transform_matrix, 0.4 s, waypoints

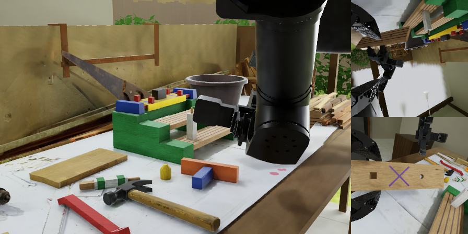R 125 -69 97, -25 78 -57, 53 -38 -76, 70. L 135 117 188, 49 -87 9, -21 -2 98, 92. Camera -233 945 351, 56 -79 -23, -81 -58 0
right matrix: 0.810 0.531 -0.250 0.125 0.493 -0.385 0.780 -0.069 0.318 -0.755 -0.573 0.097; gripper: 0.070
left matrix: 0.846 -0.215 0.488 0.135 0.497 -0.015 -0.868 0.117 0.194 0.977 0.094 0.188; gripper: 0.092

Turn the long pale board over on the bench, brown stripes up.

right matrix: 0.953 0.295 -0.073 0.101 0.155 -0.263 0.952 -0.068 0.261 -0.919 -0.297 0.123; gripper: 0.055
left matrix: 0.845 -0.214 0.489 0.135 0.498 -0.016 -0.867 0.117 0.194 0.977 0.094 0.188
